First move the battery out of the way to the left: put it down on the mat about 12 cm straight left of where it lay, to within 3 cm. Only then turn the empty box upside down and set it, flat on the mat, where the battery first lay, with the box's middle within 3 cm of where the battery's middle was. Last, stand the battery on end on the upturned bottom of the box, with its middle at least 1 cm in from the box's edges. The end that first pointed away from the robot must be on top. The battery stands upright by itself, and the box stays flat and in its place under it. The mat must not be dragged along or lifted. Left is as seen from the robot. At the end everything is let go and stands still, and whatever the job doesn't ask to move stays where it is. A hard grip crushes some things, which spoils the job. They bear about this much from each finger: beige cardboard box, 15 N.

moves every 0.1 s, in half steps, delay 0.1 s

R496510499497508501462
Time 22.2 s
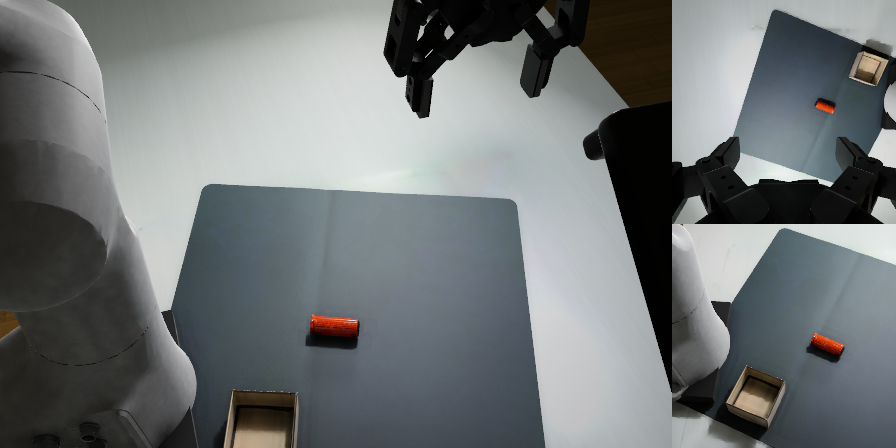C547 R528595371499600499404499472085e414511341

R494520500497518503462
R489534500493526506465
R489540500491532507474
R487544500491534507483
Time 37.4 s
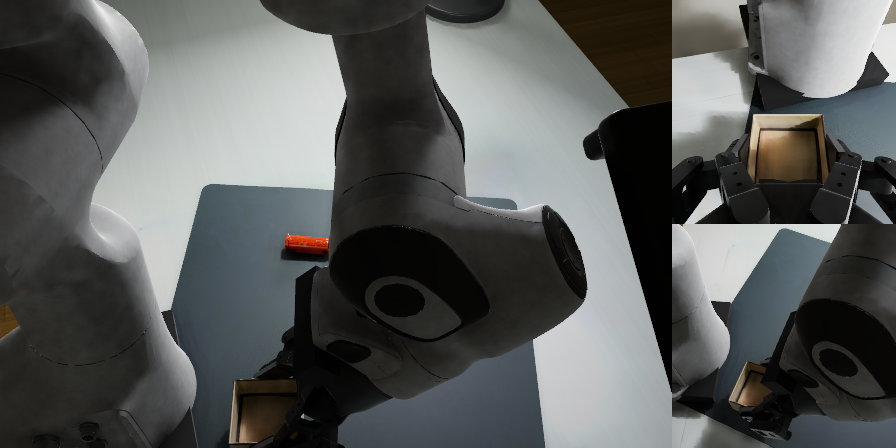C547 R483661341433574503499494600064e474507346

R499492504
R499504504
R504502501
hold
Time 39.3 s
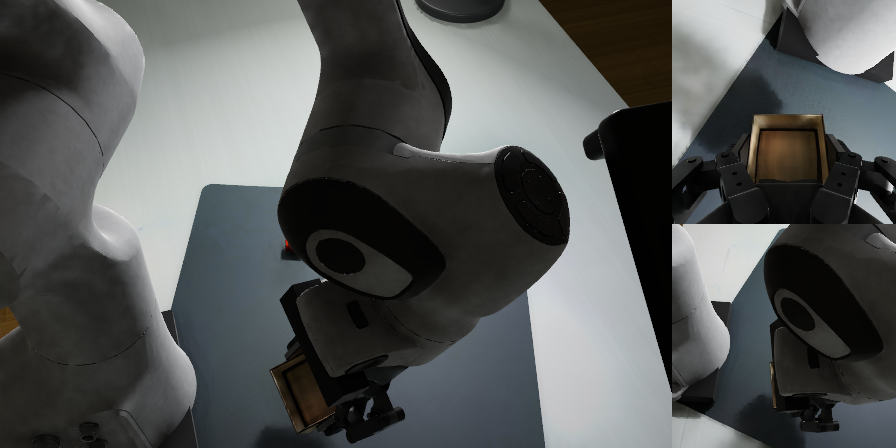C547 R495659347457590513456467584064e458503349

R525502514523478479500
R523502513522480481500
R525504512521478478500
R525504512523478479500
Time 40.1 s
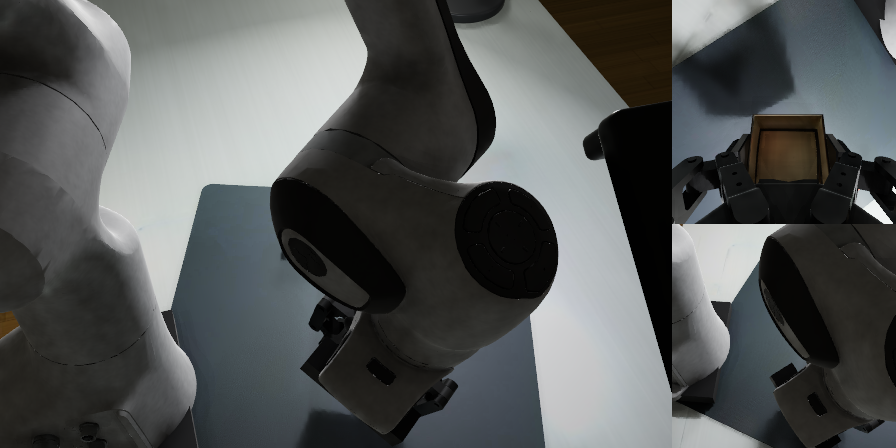C547 R506659352478592532422464550064e458504348

R525504512523478479500
R526504510522478481500
R526504510520478480500
R528504511522478481500
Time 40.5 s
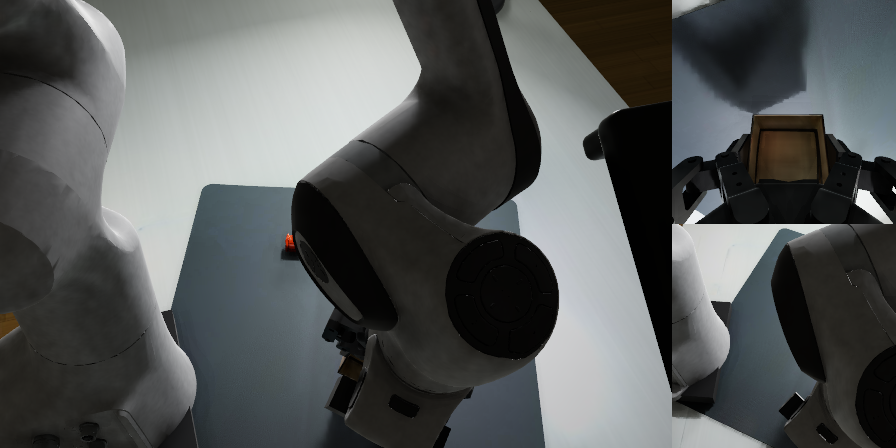C547 R512660354486589544409470530064e463504347

R526504510522480481500
R529504509522480481500
R527504508522478481500
R522506508522478481500
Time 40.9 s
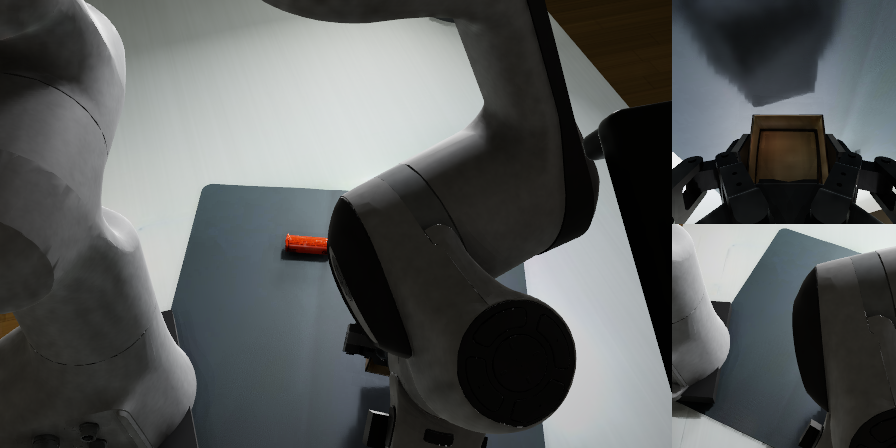C547 R518660357490582557402481510064e471506346

R521512506520480480500
R512518502516484485500
R504520500512488492500
R501518498509490493500
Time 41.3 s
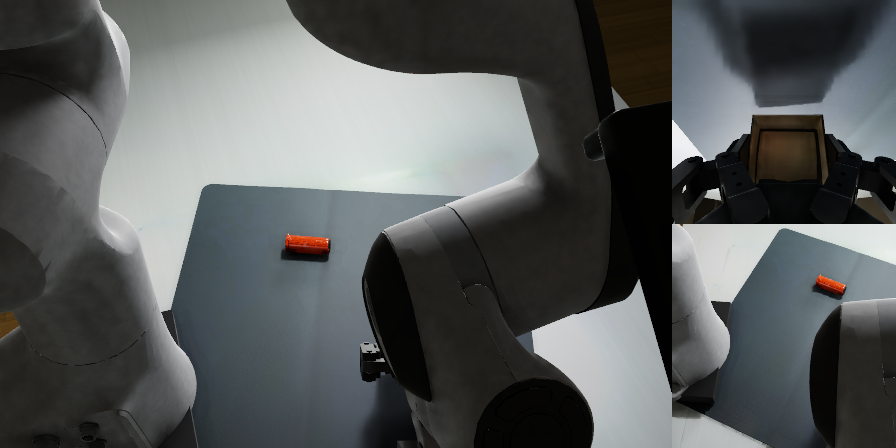C547 R521662359491574566400494494064e479509344

R503512499507494492500
R501514498504496495500
R499516497503496497500
R499518497
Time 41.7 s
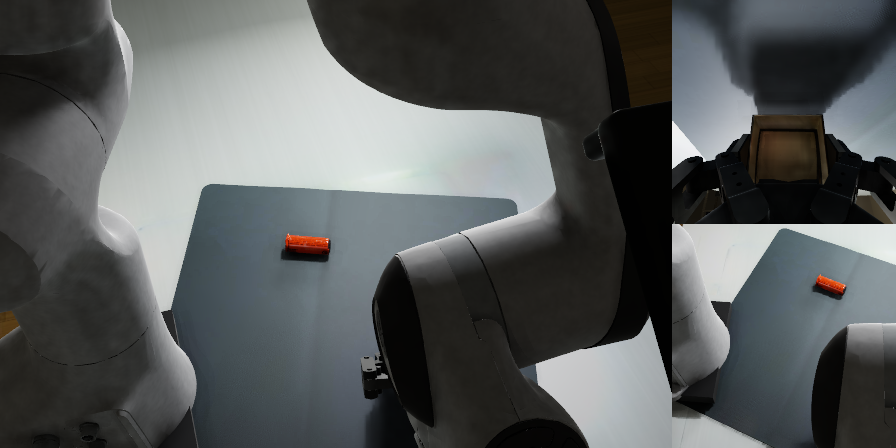C547 R521664359492572569401499489064e485512343

R500512496
R499504497
hold
hold
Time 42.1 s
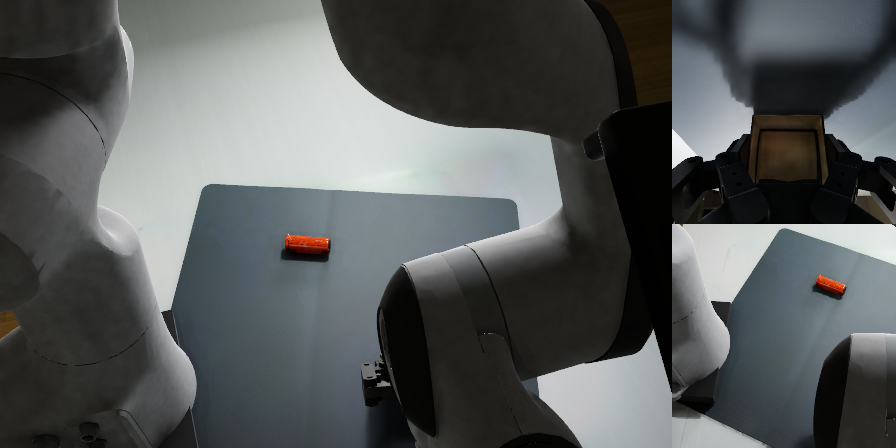C547 R521666359491571570401500488064e487513343

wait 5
R500500500500500500521
R500500500500500500521
R500500500500500500518
R500500500500500500509
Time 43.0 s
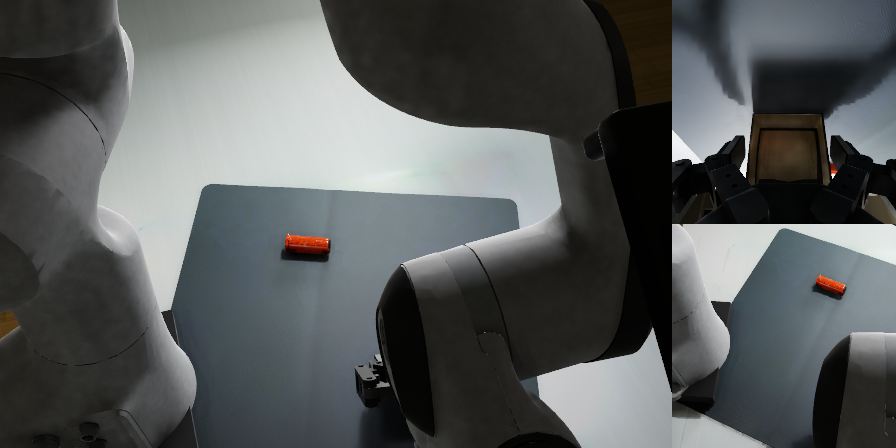C547 R521666359491571570401499488080e487513343

hold
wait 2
R501498498492500499500
R501496498482500497500
R499492502471498498500
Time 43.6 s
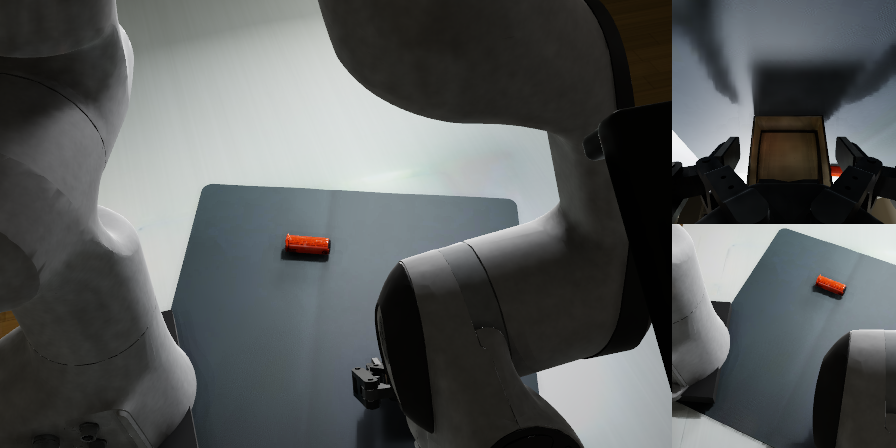C547 R522666358492574567401500489085e485512344

R498492506465500497500
R497494501461500496500
R496494500463500495500
R497496501463500497500
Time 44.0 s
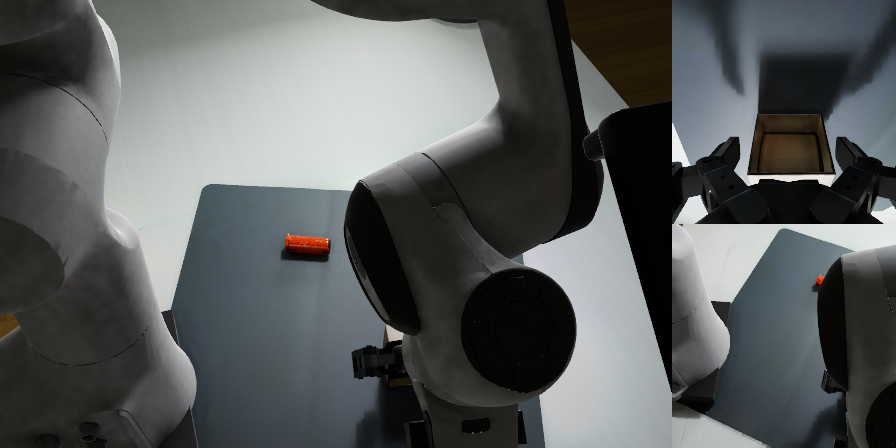C547 R522665358495589546401500488085e475507349

R499498502463500497500
R498500506463500497500
R495500507463500497500
R497500503461500496500
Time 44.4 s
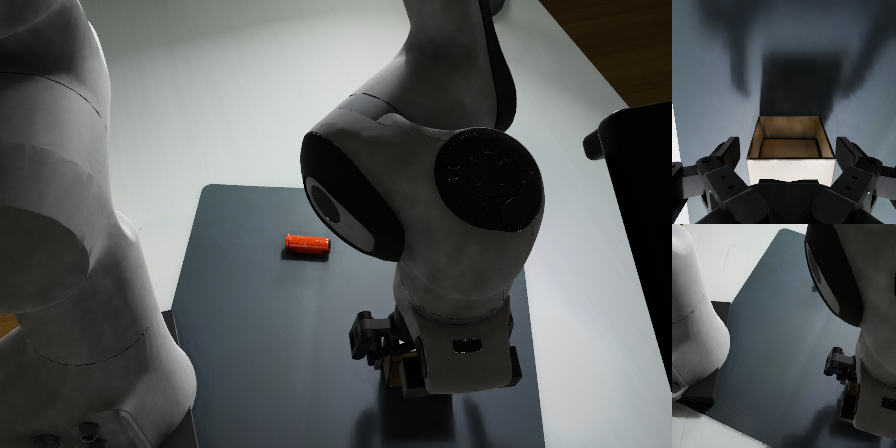C547 R522664358498598520401500489085e469506353

R498500506461500496500
R497500503459500495500
R499500502453500493500
R495500507443500491500e509502493
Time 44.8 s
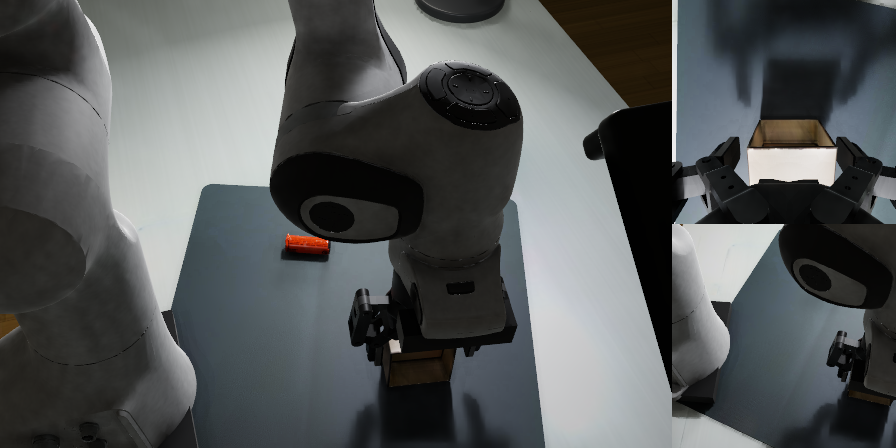C547 R522664359499600501401499489085e468505353

R491502507435500491500
R495502496427500485500
R503502486422500481500
R513502483420498479500e545516540
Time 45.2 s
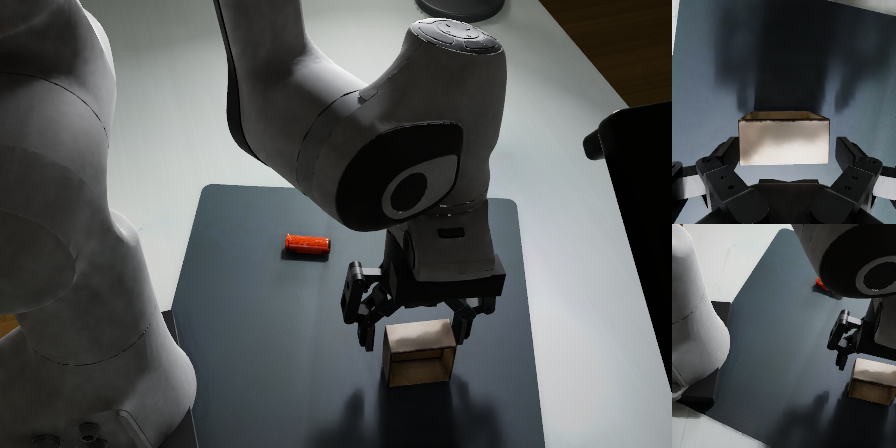C547 R519665362496598480401494489085e469506354

R521502484425498478500e555522546
R522504491435496480500e565528550
R515508501453498489500
R501510496471502498500
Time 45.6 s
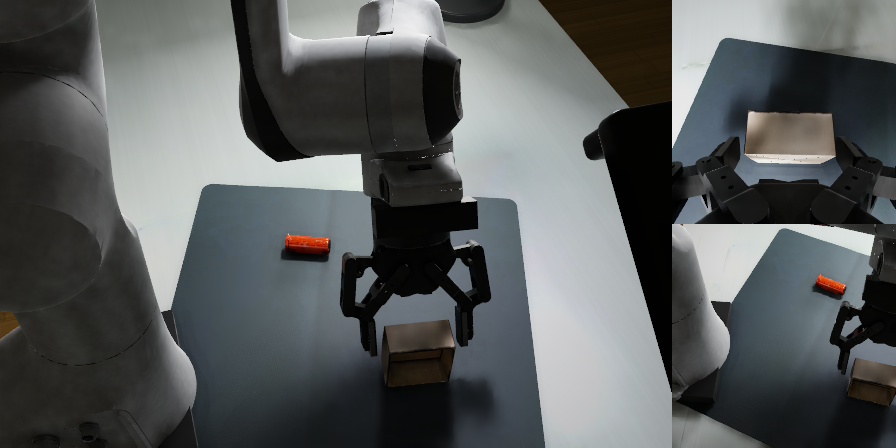C547 R521665360507579439401500488085e478509362

R504504495477500498500
R501502503488500498500
hold
hold
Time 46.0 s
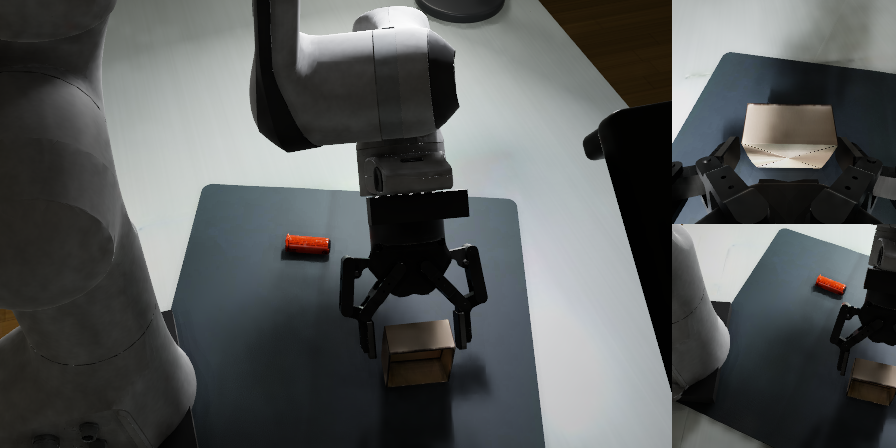C547 R521666359508570429401500489085e484513367

hold
hold
hold
R500500500500500500480
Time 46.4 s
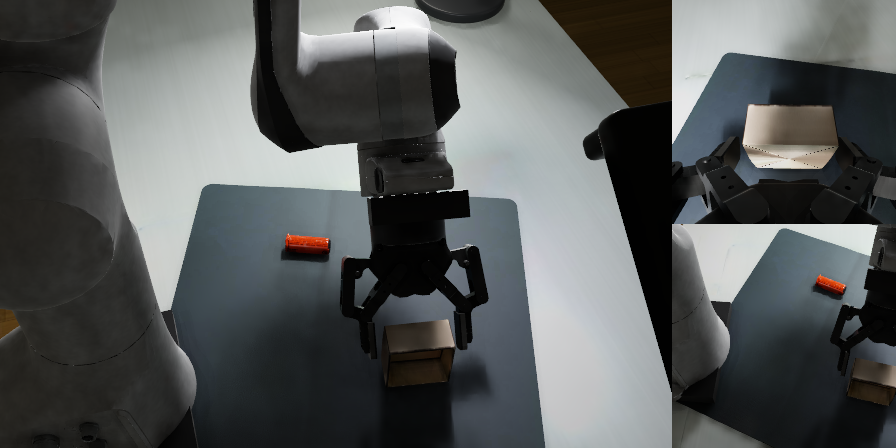C547 R521666359508570429401500489085e484513367

R500498500500500500480
R500498500500500500483
R500500500500500500492
hold
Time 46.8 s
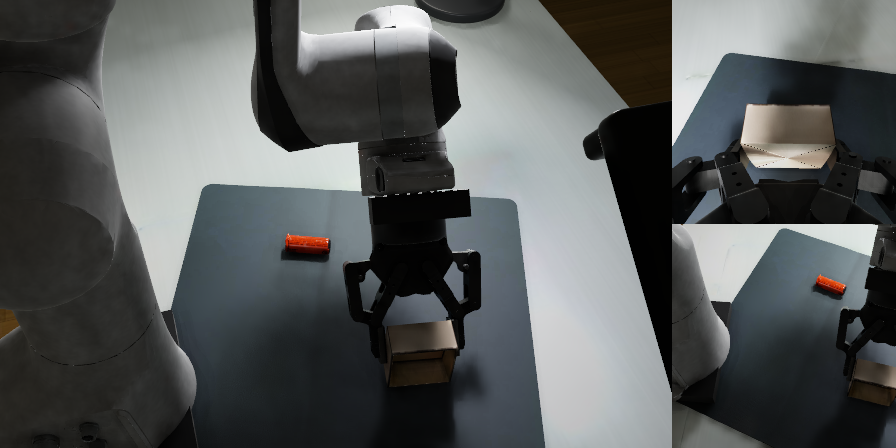C547 R521666359508570429401500489065e484513367

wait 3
R500486500504498501500
R497470501505496504500
R493458502510494508500
R490460503514492509500
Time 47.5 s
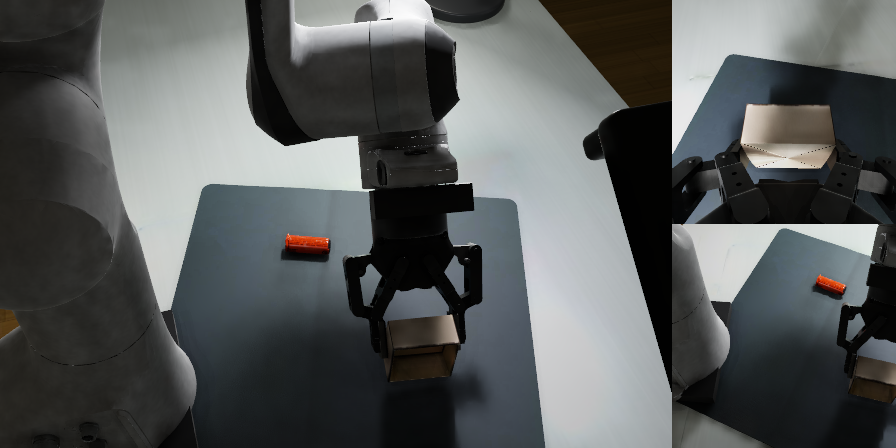C547 R521662359508572431401498487065e480511365

R493480502511496506500
R497494497
hold
hold
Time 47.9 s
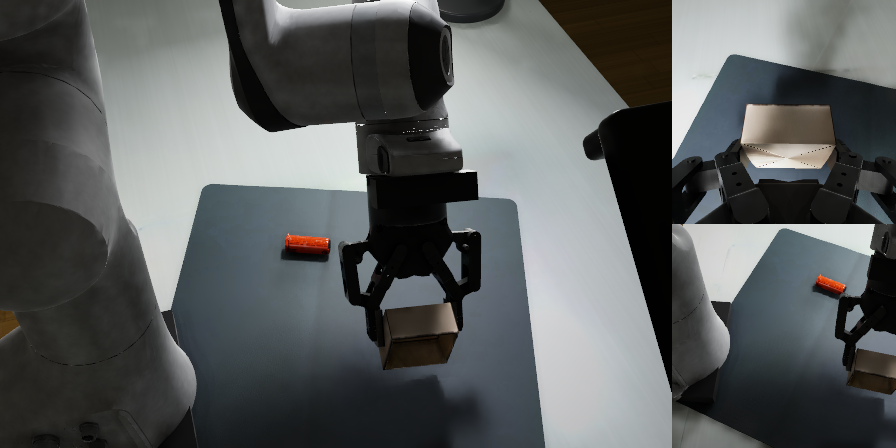C547 R520659360507576436401495484065e471507362

hold
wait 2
R497500501507496505500
R492500505514492509500
R485502507522488515500
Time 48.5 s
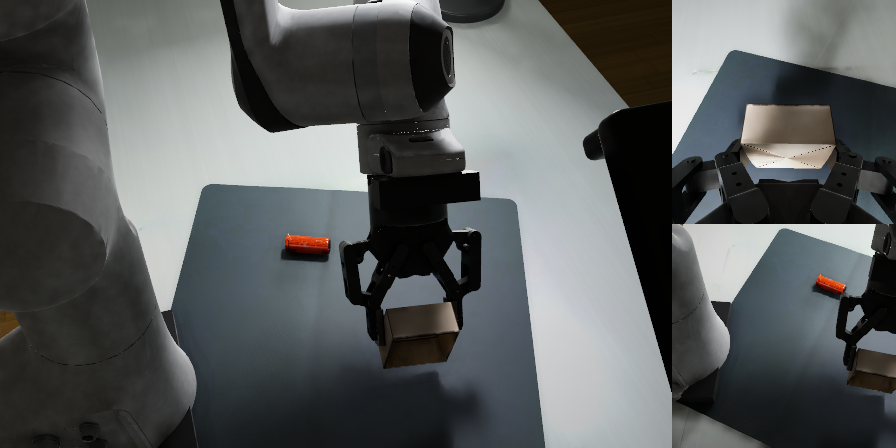C547 R520659360507578438402494482065e471507361

R480502507527484519500
R479504509530484522500
R480504507530484522500
R481504510528484521500
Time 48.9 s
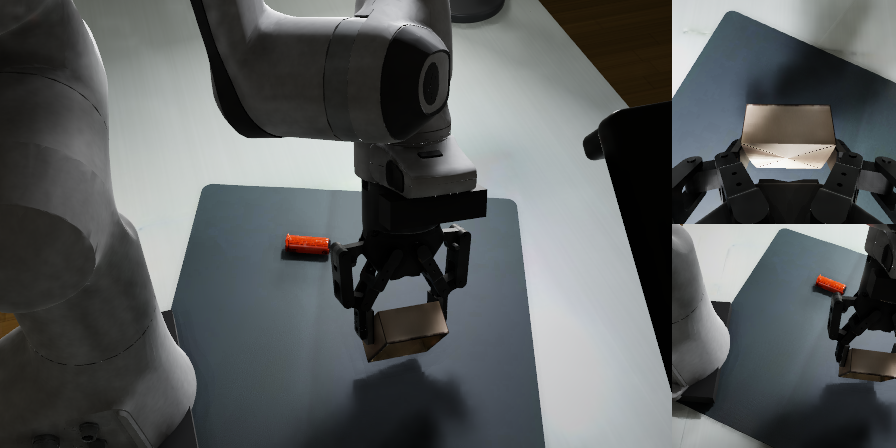C547 R516660362501589455406485468065e464505358

R479504511529484519500
R479502511531484520500
R481502512530484522500
R481502512530484522500
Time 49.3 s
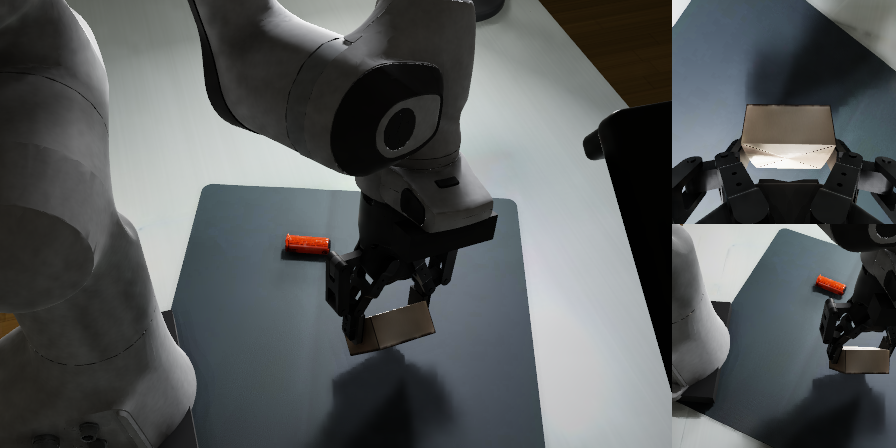C547 R512660364491596474414480453065e460504355

R482504514531484520500
R480504514531484520500
R480502514528484521500
R482502514528484521500
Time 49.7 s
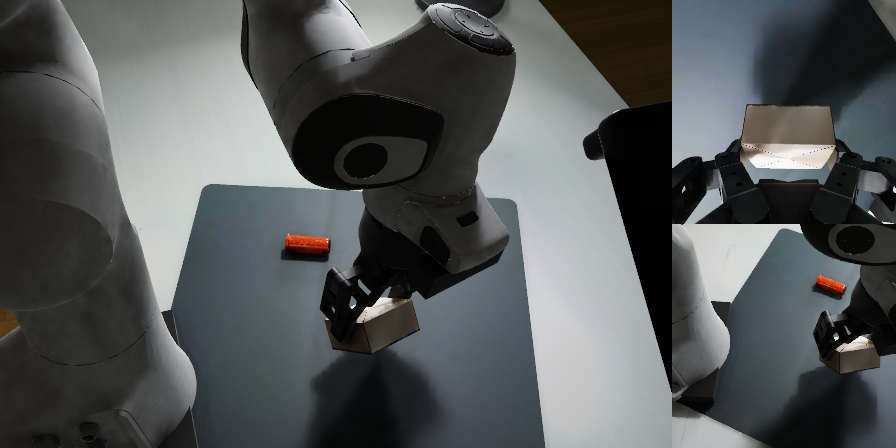C547 R508661367478597493424479438065e460504353

R484502513531484520500
R483504511531484520500
R483504511530484522500
R484504513528484521500
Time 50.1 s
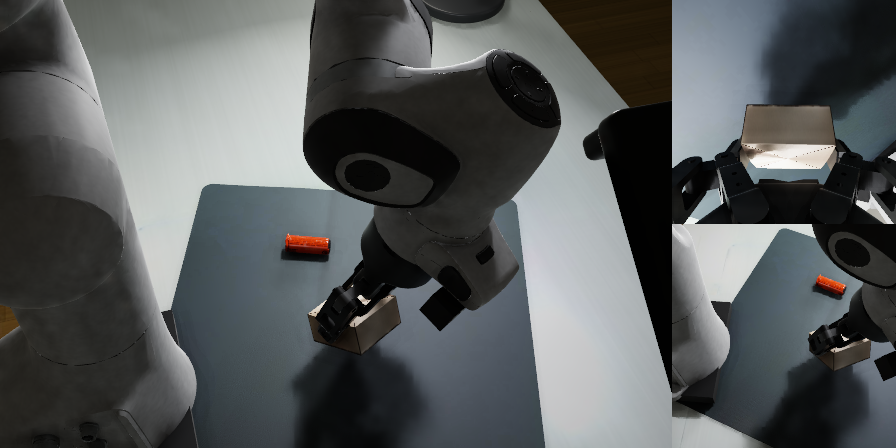C547 R504661369463592510436483425065e464505353

R485504511529484519500
R486504510529484519500
R486506508528486521500
R493514506523488517500
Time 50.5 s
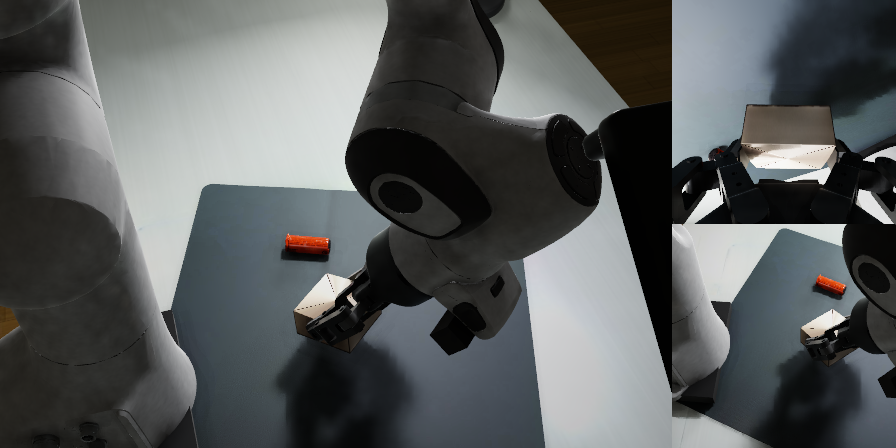C547 R499662371448582523448491415065e473507355

R499518504517490513500
R499518502512492509500
R501512503511496506500
R502512501507498503500
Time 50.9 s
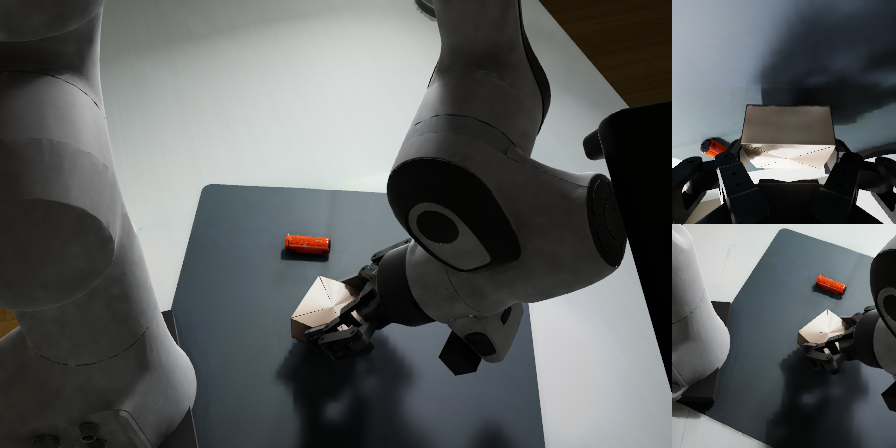C547 R498665372439574529455497411065e484512358

R500512500506498502500
R499516502503498503500
R502512501
R503506499
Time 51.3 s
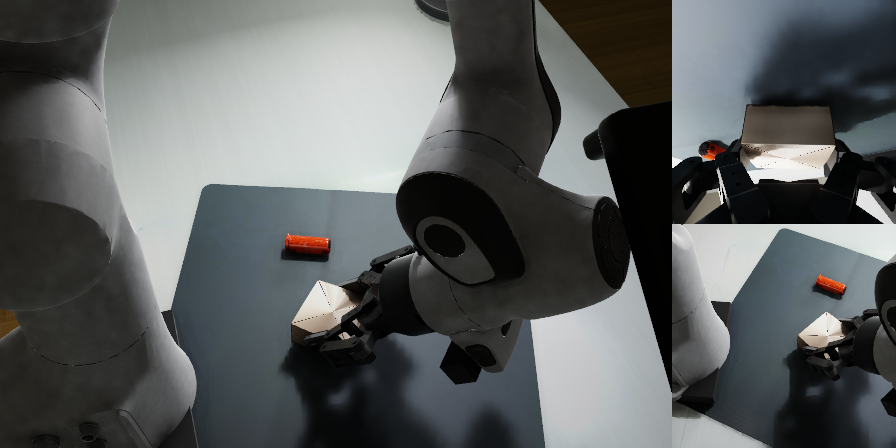C547 R498667372437571530456499410065e488514358

R504500500
hold
hold
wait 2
R500500500500500500521
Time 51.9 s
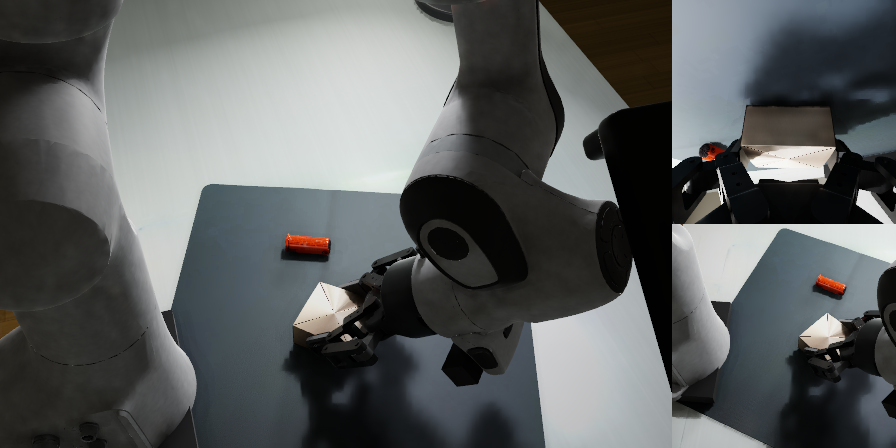C547 R499668372436571530456499410065e489514358

R500500500500500500521
R500500500500500500518
R500500500500500500509
hold
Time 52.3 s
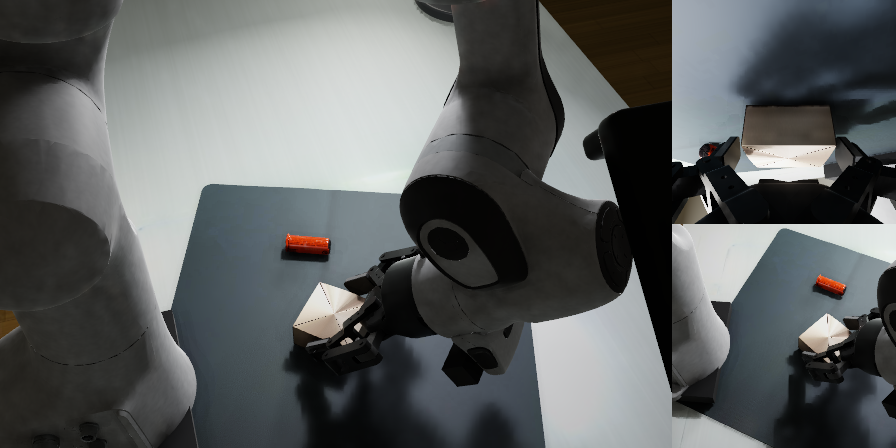C547 R499668372437571530456499410085e489514358

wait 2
R504480501
R506460502
R507440511500496500462
R506436517500492500462
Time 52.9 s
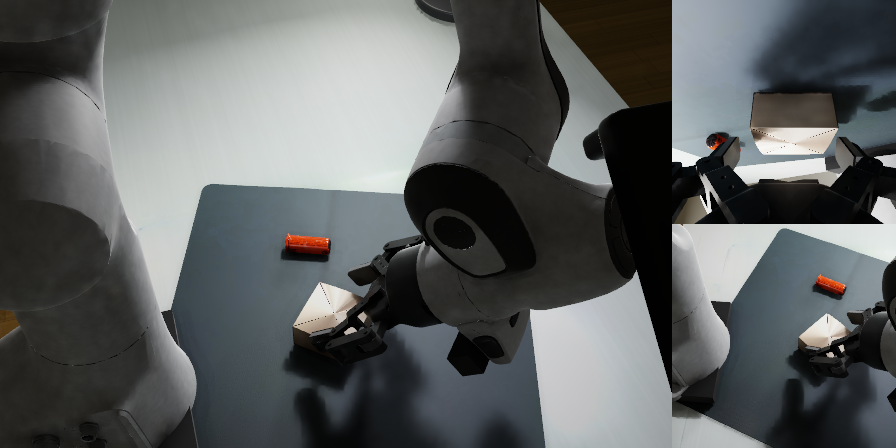C547 R500662373437571530457500410084e485512357

R499460542499484502465
R492484561499478502474
R493500553497482501483
R495504547500484500492
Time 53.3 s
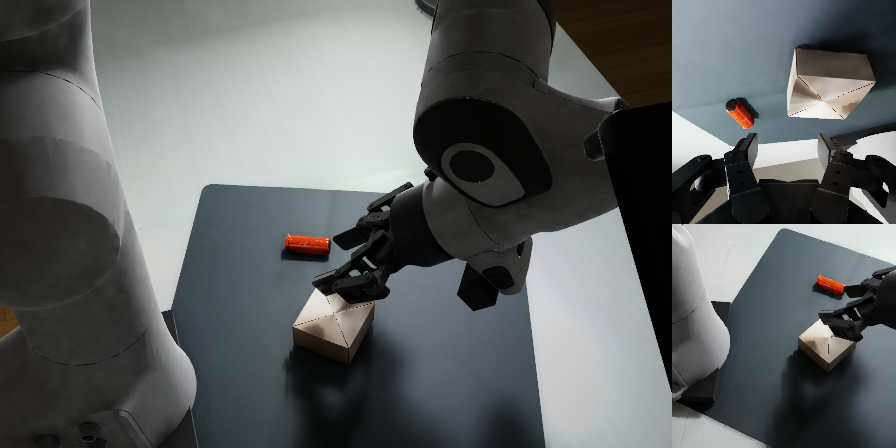C547 R499655383433571522468500405051e478509358

R497504542502484501500
R493506547499482502500
R495508541497486501500
R500504523500492500500
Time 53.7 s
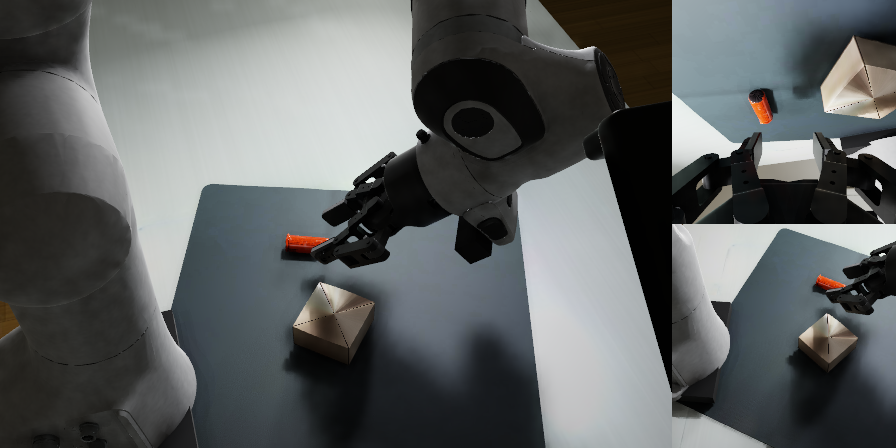C547 R498656392431571514480500402047e479510363

R498502516500494500500
R498502516500494500500
R497504518500494500500
R499504515499494502500
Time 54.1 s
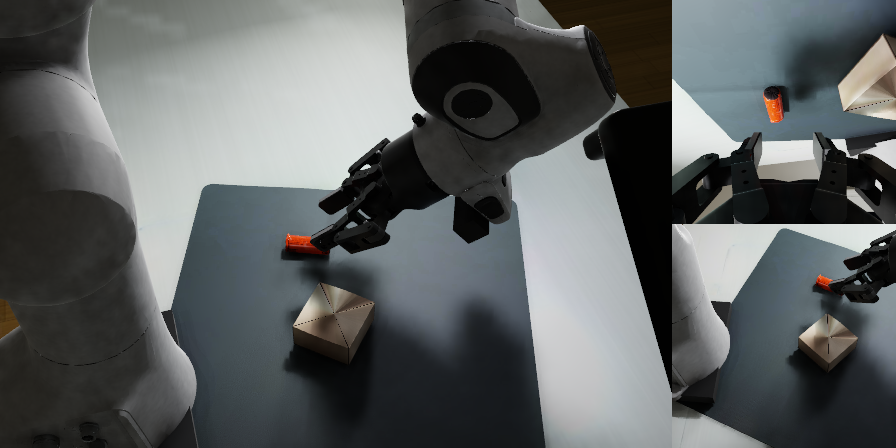C547 R497656396431571510485500401047e480511365

R500504513
R499502515500494500500
R499502515
R501502509500496500500
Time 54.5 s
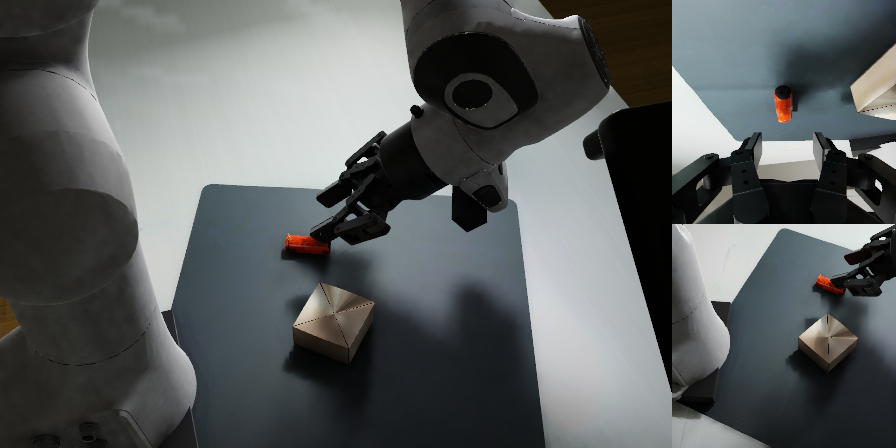C547 R497657399430571508489500401047e481511367

hold
hold
hold
hold
